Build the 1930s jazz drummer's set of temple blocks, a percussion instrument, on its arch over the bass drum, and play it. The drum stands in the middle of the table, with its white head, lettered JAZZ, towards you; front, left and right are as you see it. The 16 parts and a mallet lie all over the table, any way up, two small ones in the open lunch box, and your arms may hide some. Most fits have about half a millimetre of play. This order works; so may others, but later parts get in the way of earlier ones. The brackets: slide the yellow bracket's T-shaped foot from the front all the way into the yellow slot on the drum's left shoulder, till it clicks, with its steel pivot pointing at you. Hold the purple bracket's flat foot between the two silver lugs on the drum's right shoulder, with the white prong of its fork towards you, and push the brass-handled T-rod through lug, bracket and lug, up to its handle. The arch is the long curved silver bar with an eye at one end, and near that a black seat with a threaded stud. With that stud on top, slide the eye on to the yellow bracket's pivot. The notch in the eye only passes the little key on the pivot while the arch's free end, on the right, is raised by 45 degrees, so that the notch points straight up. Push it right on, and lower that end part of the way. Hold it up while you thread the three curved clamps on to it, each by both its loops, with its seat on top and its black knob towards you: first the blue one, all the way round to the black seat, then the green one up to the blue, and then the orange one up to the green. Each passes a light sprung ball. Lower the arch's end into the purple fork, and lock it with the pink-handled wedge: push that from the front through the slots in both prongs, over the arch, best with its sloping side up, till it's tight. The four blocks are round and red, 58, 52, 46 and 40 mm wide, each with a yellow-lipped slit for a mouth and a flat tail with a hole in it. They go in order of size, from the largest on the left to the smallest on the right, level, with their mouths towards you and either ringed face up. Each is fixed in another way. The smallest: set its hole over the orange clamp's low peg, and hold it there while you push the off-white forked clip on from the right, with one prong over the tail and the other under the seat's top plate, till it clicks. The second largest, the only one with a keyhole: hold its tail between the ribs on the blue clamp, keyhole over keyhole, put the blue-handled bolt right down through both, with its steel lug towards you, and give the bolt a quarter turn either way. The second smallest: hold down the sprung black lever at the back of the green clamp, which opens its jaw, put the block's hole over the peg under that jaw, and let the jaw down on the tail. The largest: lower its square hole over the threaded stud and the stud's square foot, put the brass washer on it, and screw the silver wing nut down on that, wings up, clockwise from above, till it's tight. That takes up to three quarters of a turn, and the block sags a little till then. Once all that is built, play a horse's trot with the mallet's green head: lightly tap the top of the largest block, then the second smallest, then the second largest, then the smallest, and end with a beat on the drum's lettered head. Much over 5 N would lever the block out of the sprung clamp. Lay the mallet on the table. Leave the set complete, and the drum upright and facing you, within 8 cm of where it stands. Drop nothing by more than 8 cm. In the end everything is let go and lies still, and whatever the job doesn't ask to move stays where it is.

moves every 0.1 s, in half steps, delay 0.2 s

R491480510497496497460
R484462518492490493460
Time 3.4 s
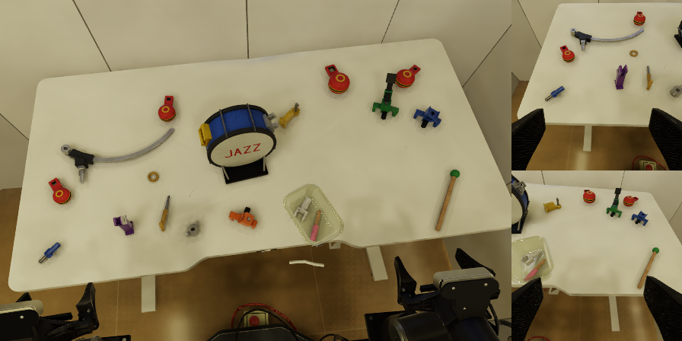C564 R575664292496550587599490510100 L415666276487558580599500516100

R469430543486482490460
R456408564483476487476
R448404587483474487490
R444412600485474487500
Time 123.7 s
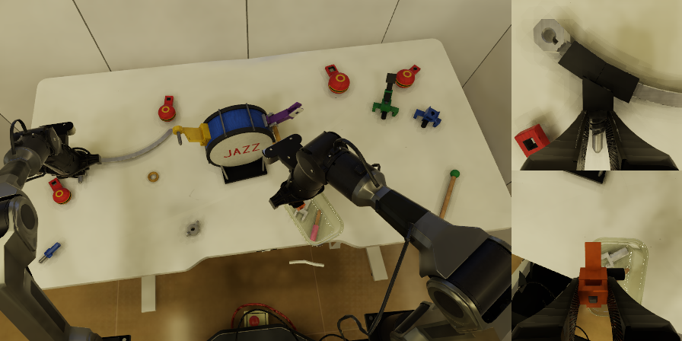C564 R523683327494599512588499548026 L389713354492598518597503523015

R552504536506554502490 L503506497
R552506538506554502490 L503504497
R551508540506554502490 L503504497
R553510540506552502490 L503504497
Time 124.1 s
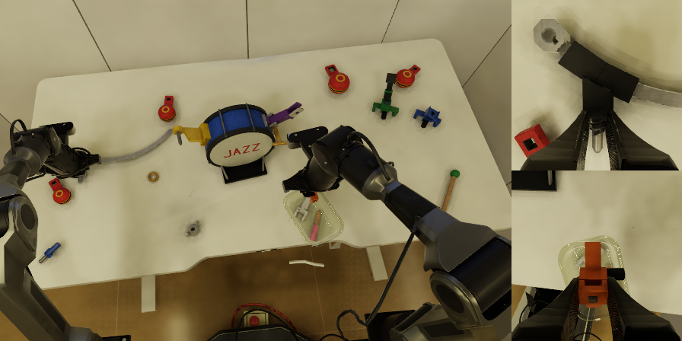C564 R531686333499599514598498521026 L389713354492598518597503523015

R553514538504552501490 L503504497
R553514538504552501490 L503504497
R552514538504554501490 L503504497
R553514538504554501490 L503504497
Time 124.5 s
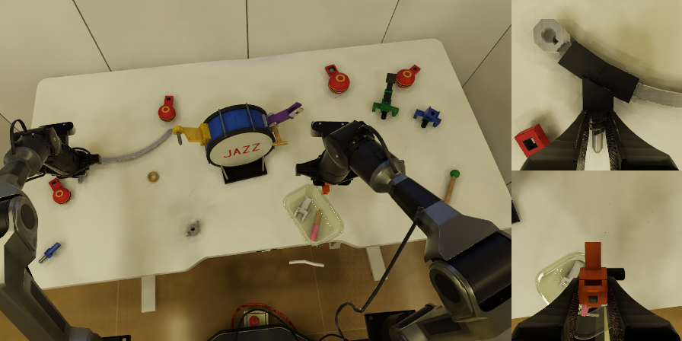C564 R540689339504599515600497493026 L389713354492598518597503523015

R553514538504552501490 L503504497
R553514538504552501490 L503504497
R551512540504552501490 L503504497
R550508544506554500490 L503504497
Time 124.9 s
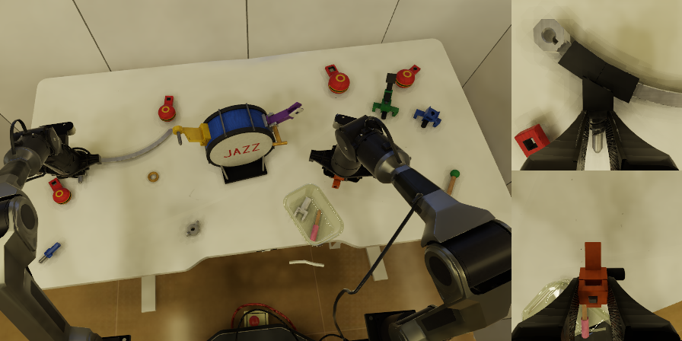C564 R549694344509599513594496465026 L389713354492598518597503523015

R551504546506554500490 L503504497
R551504548508552500490 L503504497
R553504547508552500490 L503504497
R554506545506552500490 L503504497
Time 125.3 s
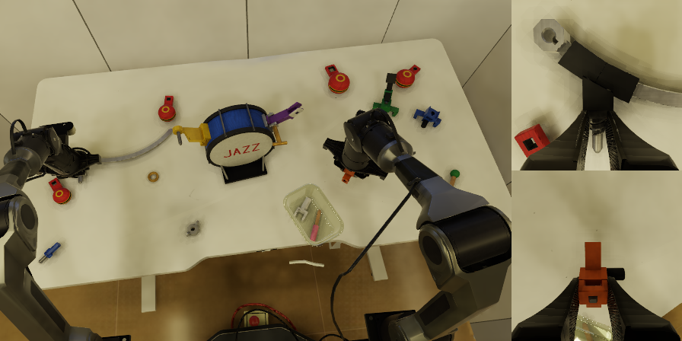C564 R557698350514598510580494440026 L389713354492598518597503523015

R554506545506554500490 L503504497
R550508542506552500490 L503504497
R550508537506548500490 L503504497
R534500526504532501490 L503504497
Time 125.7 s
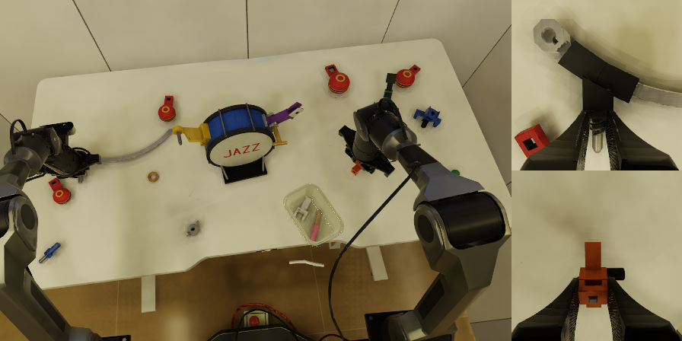C564 R566702356518598507560495420026 L389713354492598518597503523015

R521506521504520501490 L503504497
R512512516504514501490 L503504497
R509516513504510501490 L503504497
R509508511504508499490 L501504496
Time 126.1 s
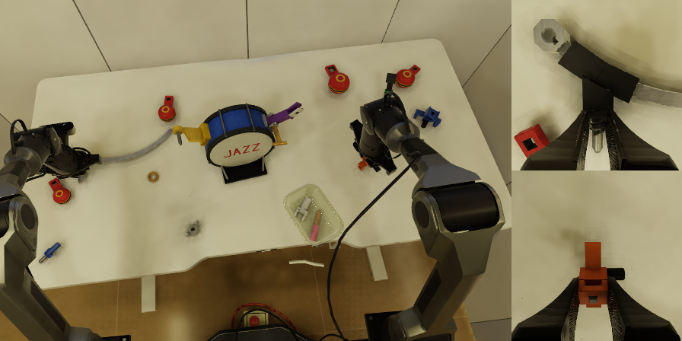C564 R570705358519598504548494413026 L389713354492598518597503523015

R508506509504506499490 L501504496
R507506504 L501504496
R506510502 L501504496
R506510502 L503504497
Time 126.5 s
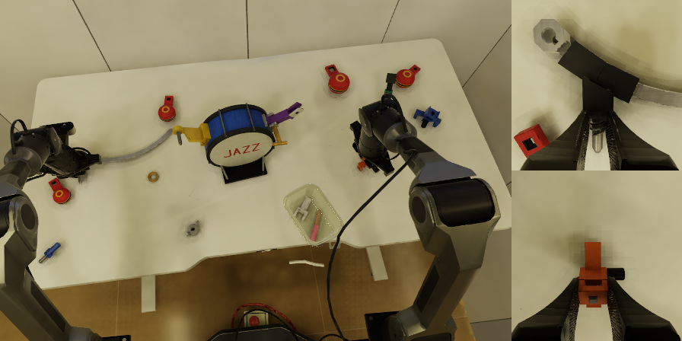C564 R570708360519598505546496411026 L389713354492598518597503523015

R505506504 L501504496
R505504504 L501504496
R506506502 L501504496
R504506499 L501504496
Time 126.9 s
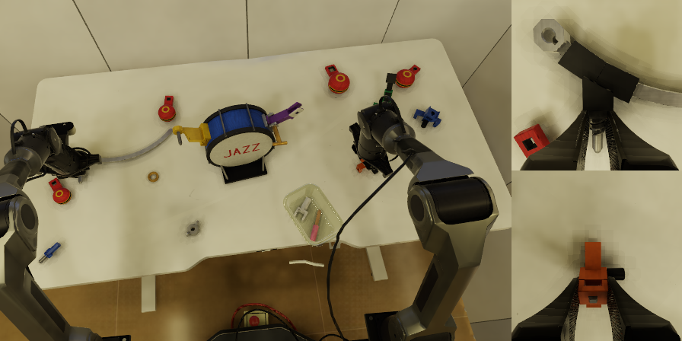C564 R570710360520598506546496411026 L389713354492598518597503523015

R504506499 L501504496
R505506497 L501504496
R505504497 L501504496
R504504499 L501504496
R504506499 L503504497
R505506497 L503504497
R505504497 L501504496
R504504499 L501504496
R502504499 L503504497
R500502500500500500490 L503504497
R500502500500500500516 L501504496
R500502500500500500516 L501504496
R500502500500502500513 L501504496
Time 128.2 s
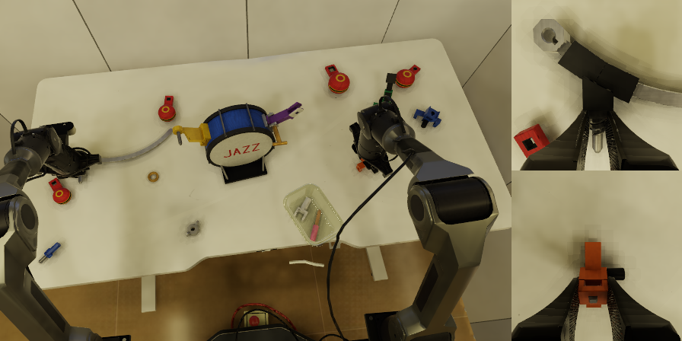C564 R570710360520598507546497411027 L389713354492598518597504523015

L501504496
R502494501 L501504496
R502494501 L501504496
R500494500 L501504496
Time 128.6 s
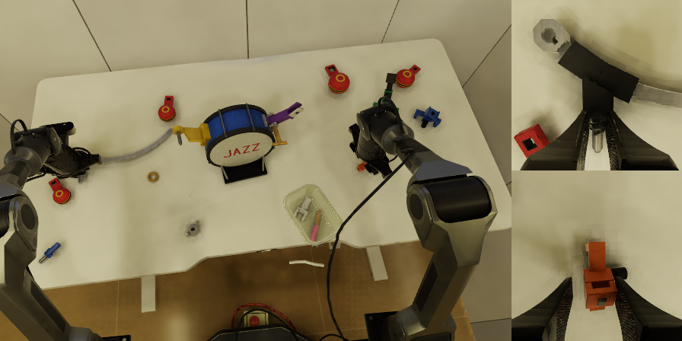C564 R570711360520598506546496411040 L389713354492598518597504523015

R500494500 L501504496
R502494501 L501504496
R502494501 L501504496
R502494501 L501504496
R500494500 L501504496
R500494500 L501504496
R500494500 L501504496
R502494501 L501504496
R502494501 L501504496
R500494500 L501504496
R500496500 L501504496
R500496500 L501504496
R502494501 L501504496
R502494501 L501504496
R500496500 L501504496
R500496500 L501502496
R500494500 L501504496
R502496501 L503504497
R502496501 L501504496
R500494500 L501502498
R500494500 L501504496
R500496500 L501504496
R502496501 L501504496
R502494501 L503504497
R500494500 L501504496
R500496500 L501494496
R500496500 L501484496
R500496500 L502458499
R500494500 L504430501501502498490
R502494501 L511406513507504498490
R502496501 L515386535519506499490
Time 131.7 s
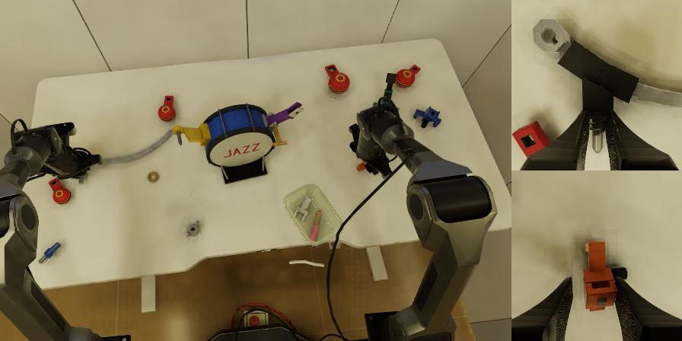C564 R570711360520598506546496411040 L390712351494599514597503522015

R502496501 L517378551527506500490
R498488499 L520378554529506500490
R496480499 L522378552530506498490
R496474499 L524378553532508499490
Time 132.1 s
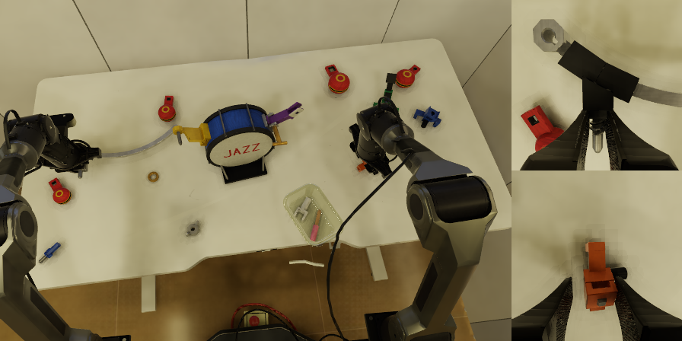C564 R570711360520598506546496411040 L394701354496598517598501518015

R498474499 L515398542527506500490
R492452500504498501500 L522382548530506498490
R485432500 L530362554534508497490
R473424500508492507500 L535352558536510498490
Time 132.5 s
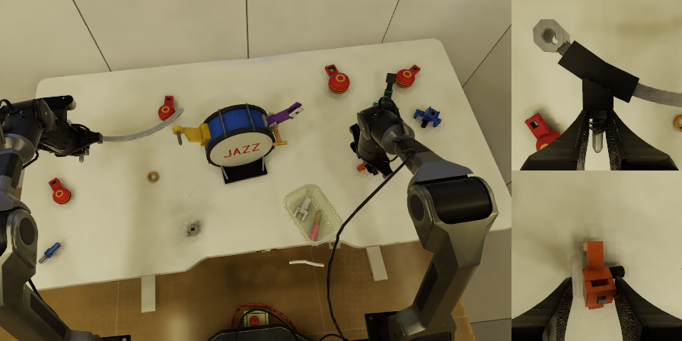C564 R571709359520598505545496411040 L398691359498597525599499514015

R463428500512486510500 L534354554536510498490
R459436499513484512500 L530366546532508497490
R469454499508488509500 L518394532526506497490
R466458496509486511500 L518394532526506497490
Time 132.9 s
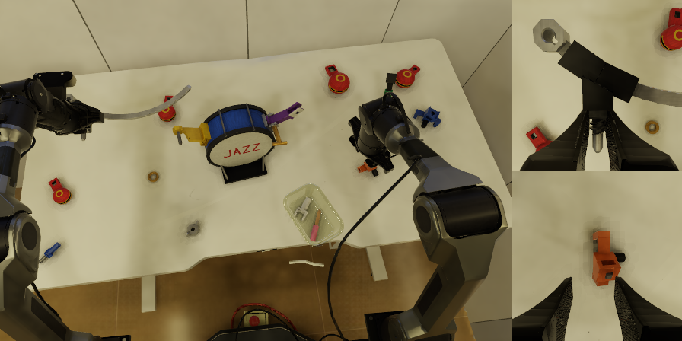C564 R566699360517598512550502414040 L405676367502593536600496507015

R460456495511482513500 L522386533528506498490
R452448494514476517500 L528374539530508496490
R461460497513482512500 L520400531526506497490
R456456500515480513500 L536414519524510495490
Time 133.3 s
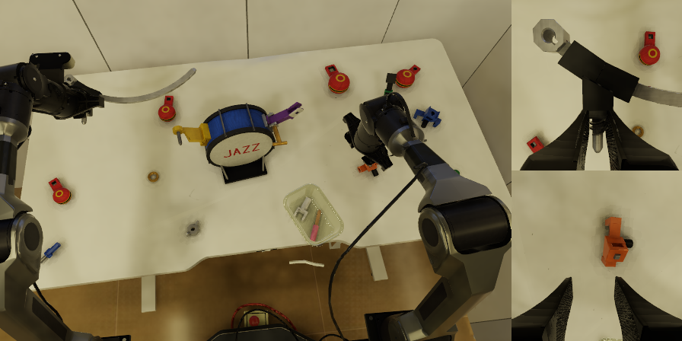C564 R561693359510598517557508418040 L409665371504590543600494503015

R448446500518476516500 L554422509523516492490
R451448498518476516500 L554424507521516492490
R451446498518478518500 L564428495522520490490
R451448498518478516500 L569434485522522488490
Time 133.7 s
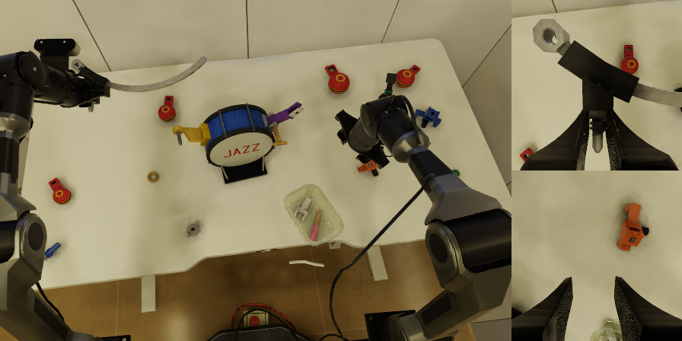C564 R554687358500597525565519426040 L417660373511588546599490494015

R448446500518476518500 L579442479522526488490
R461458499513482512500 L555446489522518490490
R461456499515482513500 L556446493522518490490
R454450499516480515500 L561446491522518488490
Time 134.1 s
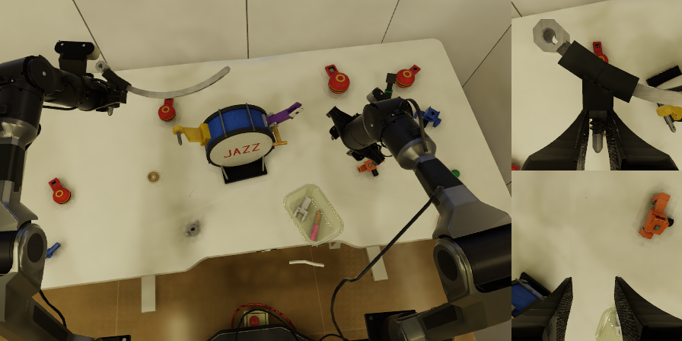C564 R547681358490595531571529435040 L429659369523587544597484480015

R448442500520476516500 L575446484523522486490
R461454499515482513500 L557446491522516490490
R461454499515482513500 L557446491522516490490
R456448500516480515500 L562446489520518487490
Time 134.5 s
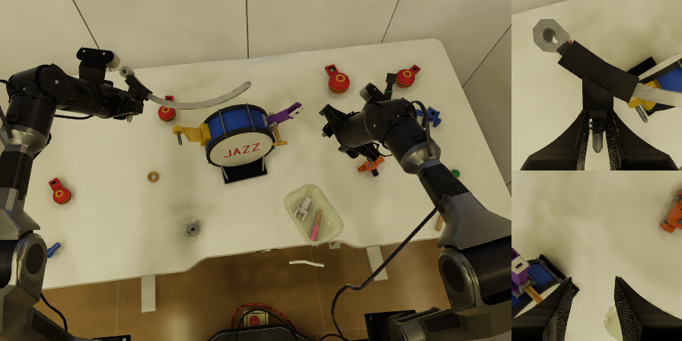C564 R541675358481591536575537445040 L440660365533584542593479469015

R450440500520476516500 L575448484521522485490
R460448501517482513500 L556446493520516487490
R460444503519482514500 L556446493520516487490
R455438504520482516500 L561446491521518485490
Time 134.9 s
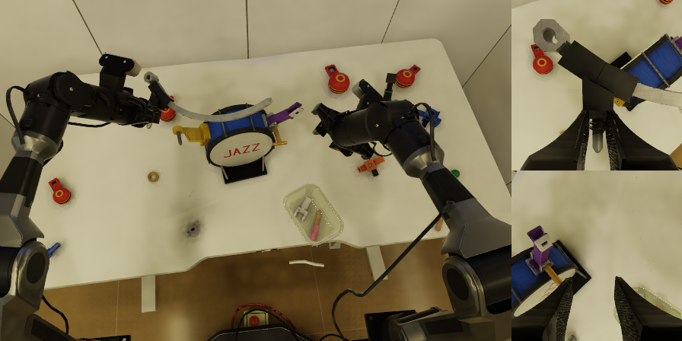C564 R535671357472588538577544455040 L451660361542582539587475457015

R447430503524478519500 L575448484521522483490
R459438505521484514500 L557448491521516485490
R460438503521482514500 L557448491519516485490
R456434502520480516500 L563448491519516485490
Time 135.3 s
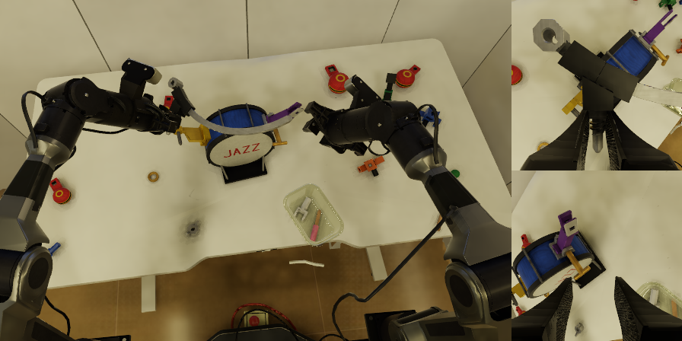C564 R528666356462583540578552465040 L462661358552579534579471446015

R449428502524476519500 L577448485520520483490
R460438503521482514500 L557450491519514485490
R460438501521482514500 L556452493517514484490
R456432500520482516500 L563454491517516484490
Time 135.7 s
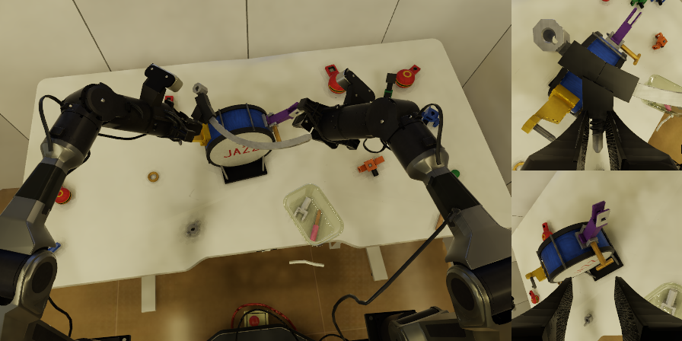C564 R522660356452578541577560477040 L473660354560575529570468436015

R452428501522480517500 L572456488518520482490
R463436500519484514500 L556460493515514485490
R463438498519482514500 L542460500513510485490
R461442497518482516500 L532460505512506487490
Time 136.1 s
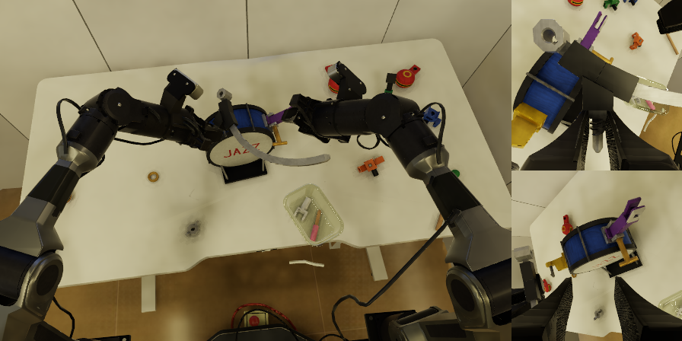C564 R516654356444571541574566488040 L484660350567571523560467427015

R462442495518482516500 L529458506514506487490
R464448496515484513500 L527456506513504489490
R470454497514486510500 L521454508513502489490
R474460497512488510500 L513454514513498489490
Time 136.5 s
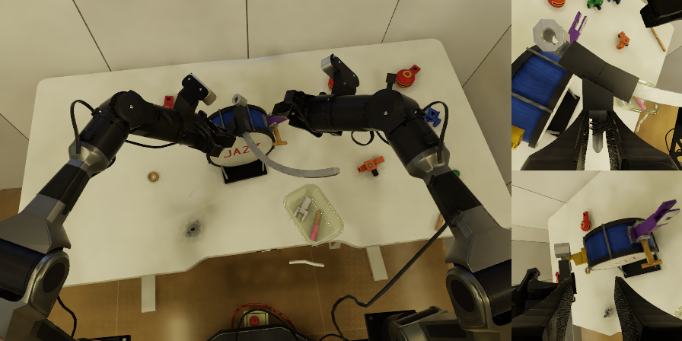C564 R511648356436565542570571499040 L489661348570569519555465424015

R476468495510488509500 L505452518513496489490
R478470496508488507500 L501452519513496491490
R478470498508490507500 L501454517513496491490
R478470498508490507500 L501454517513496491490
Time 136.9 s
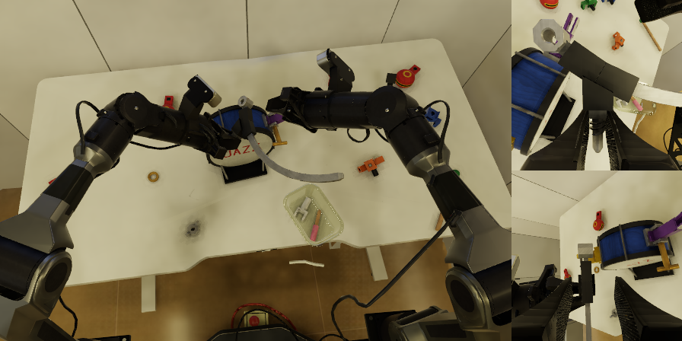C564 R508644355432561541568573505040 L491661347571568518554465423015

R482474497507492506500 L499454516513496491490
R486478498505492506500 L499452516513494491490
R490482499503494505500 L499454516510494493490
R490482497503496503500 L499454516510494493490
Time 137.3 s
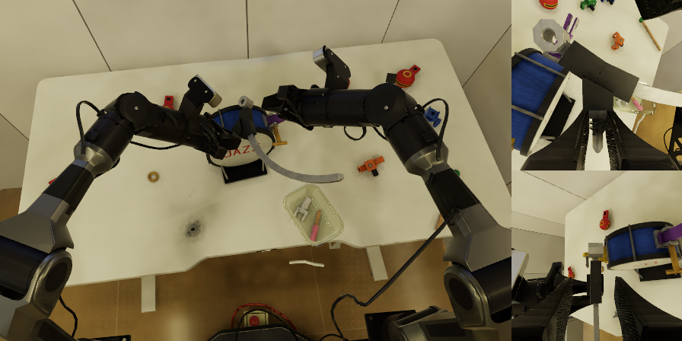C564 R507642355430559540567574508040 L491661347571568518553465423015

R492482498503496503500 L499454516510496493490
R494482500503498503500 L499454516512496493490
R494482500 L499454516512496493490
R494484500 L500454515512496493490
R494484500 L500452515512496493490
R494484500 L500452515512496493490
R496484501 L499452516512496493490
R496484501 L497454516512494493490
R496484501 L497454516512494493490
R496484501 L497454516510494493490
R496484501 L497454516510494493490
R496488499 L497454516512496493490
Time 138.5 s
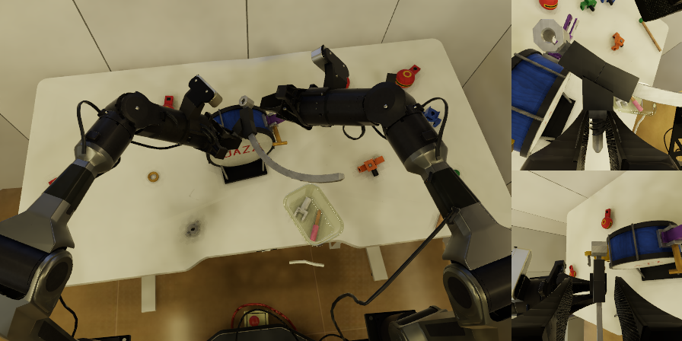C564 R506642355429558540566574509040 L491661347571568518553465423015

R496492499 L497454516512496493490
R497496497 L497454516512496493490
R497496497 L497454516510494493490
R497496497 L497454516510494493490
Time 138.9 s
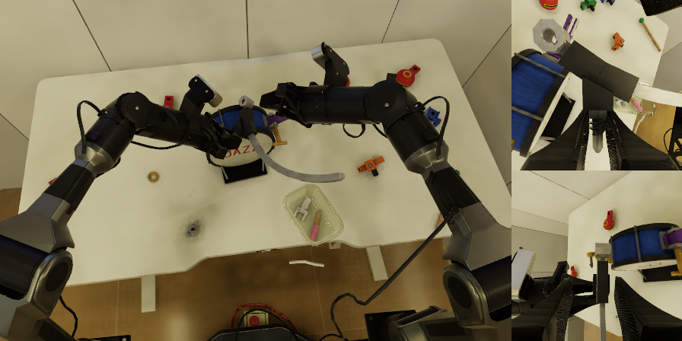C564 R506641355429558540566575510040 L491661347571568518553465423015

R498498499 L497454516512496493490
R497498497 L497454516512496493490
R497498497 L497454516512496493490
R498498499 L497454516510494493490
R498498499 L497454516510494493490
R499496498 L497454516512496493490
R498496499 L497454516512496493490
R498498499 L497454516512496493490
R498496499 L497454516510494493490
R498498499 L497454516510494493490
L498458514510496493490
L496460513510496493490
L496460513510496493490
L496462513510496493490
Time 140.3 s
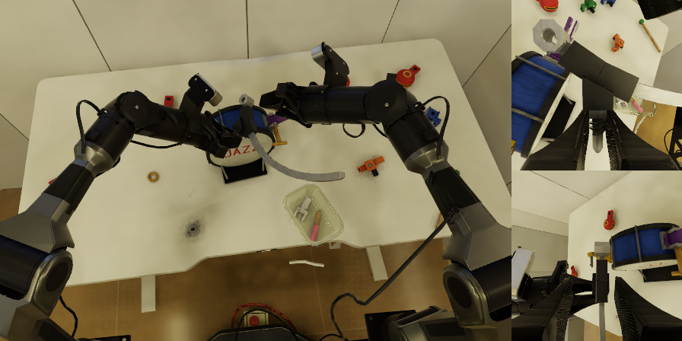C564 R506640355429558540566575510040 L491660348571568519553465423015

L496462513510496495490
L496462513510494495490
L496462513508494494490
R496508501499498502505 L496462513510494495490
R491516502499498504505 L496462513510496495490
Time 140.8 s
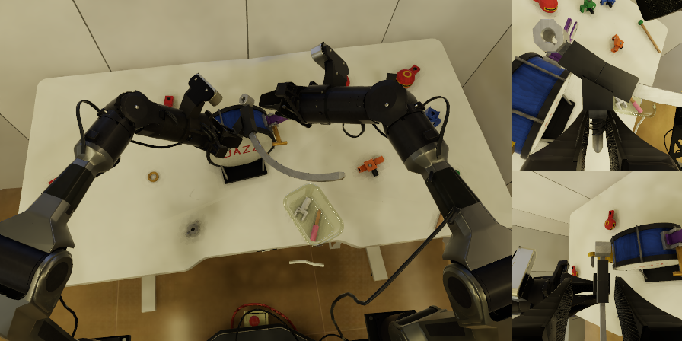C564 R505640355428557540565575510040 L491660348571567519553465423015

R482530505496500505500 L496462513510496495490
R477546508493502504500 L496462513510496495490
R476550512493502504500 L497464512510496495490
R476546512494502505500 L495464511510496495490
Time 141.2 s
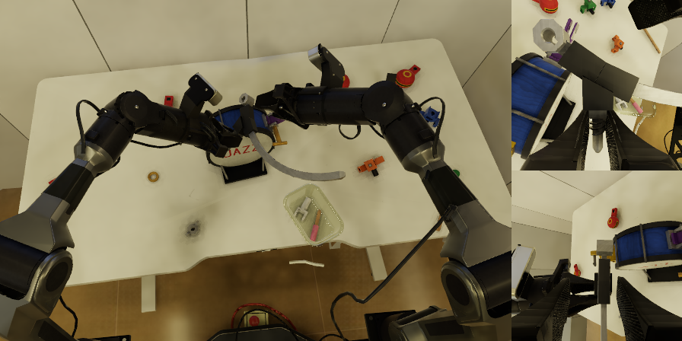C564 R503643355426556538563577510045 L491660348571567519553465423015

R485532508 L495464511508496494490
R485524508 L497464512508494494490
R485518510 L497464512508494494490
R489516509 L495464511510496495490
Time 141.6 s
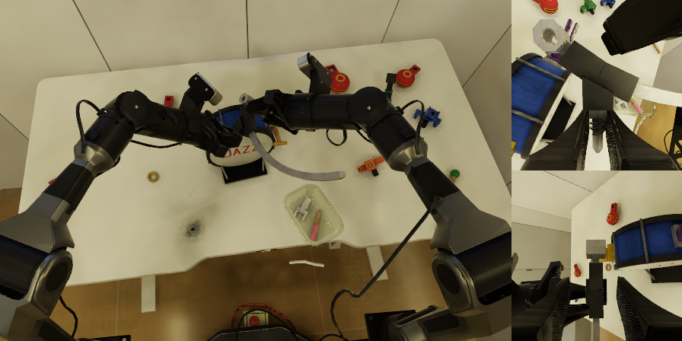C564 R499648357425555537561578508045 L491660348571567519553465423015

R490514507 L497464512510496495490
R489510509 L497464512508496494490
R487510511 L495464511508494494490
R491508510 L495464511508496494490
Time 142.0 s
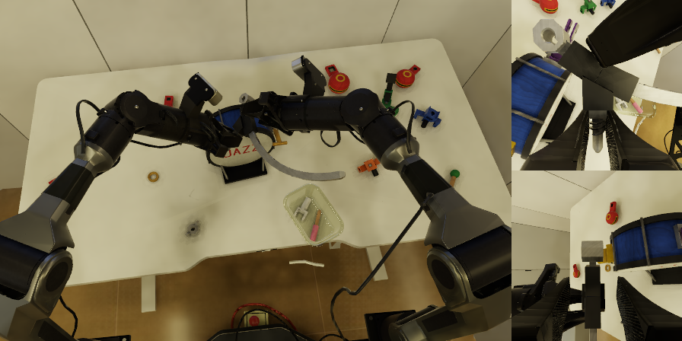C564 R497651357425556536562578508045 L491660348571567519553465423015

R491504510 L497464512510496495490
R491502510 L495464511510496495490
R493500508 L495464511508496494490
R496498507 L495464511508494494490
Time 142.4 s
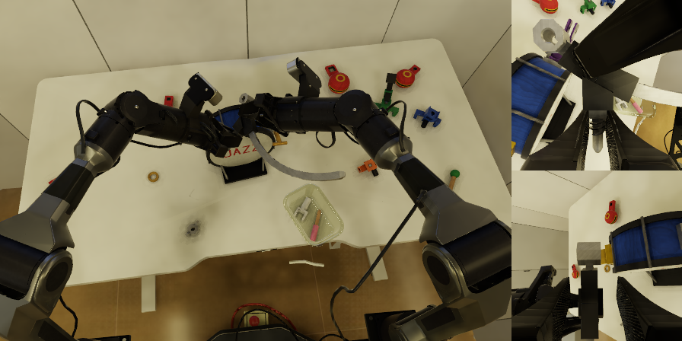C564 R495653358425556536562578507045 L491660348571567519553465423015

R498496506502502501460 L495464511508494494490
R500496506502502501460 L497464512508496494490
R500496506502502501471 L497464512510496495490
R501500504502502501486 L495462511510496495490
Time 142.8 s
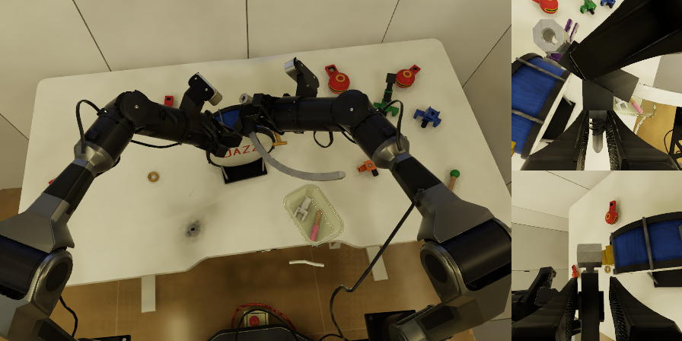C564 R495653358425556536562578508015 L491660348571567519553465423015

R501500504500502500486 L495462511510496495490
R501500504501502498486 L495464511508496494490
R501498504 L495462511508496494490
R501498504 L497462512508496494490
R503500505 L497462512508496494490
R503500503 L497464512508496494490
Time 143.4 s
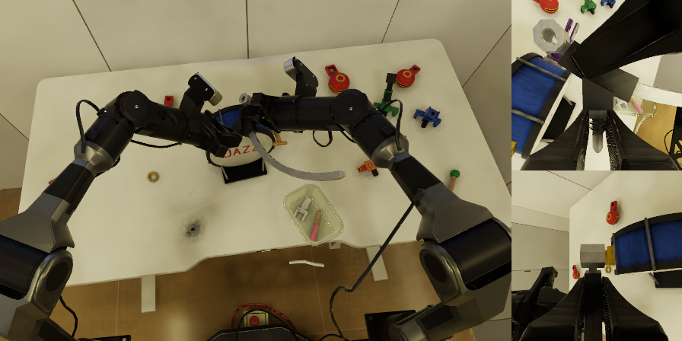C564 R494653359425556536562578508015 L491660348571567519553466423015

R503500503 L497464510508496494490
R503500503 L497464510508496494490
R503500503 L497464510508496494490
R503500503 L495464509508496494490
R503500503 L495464509508496494490
L497466510508496494490
L497466510508496494490
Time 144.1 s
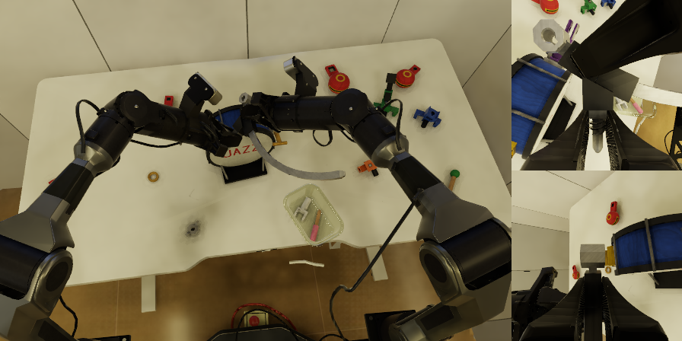C564 R494653359425556536562578508015 L491660348571567519553466423015

L497466510508496494490
L495466509508496494490
L495466509508496494490
L497468510507496496490
L498468508507496496490
L498468508508496494490
L497468510508496494490
L497468510507496496490
L498468508507496496490
L497468510508496494490
L497468510508496494490
L497468510507496496490
L498468508507496496490
L497468510508496494490
L497466512508496494490
L496462513510496495490
L499462512510496495516
L499462512510496495516
L497464512508496494512
L496480507506496495500
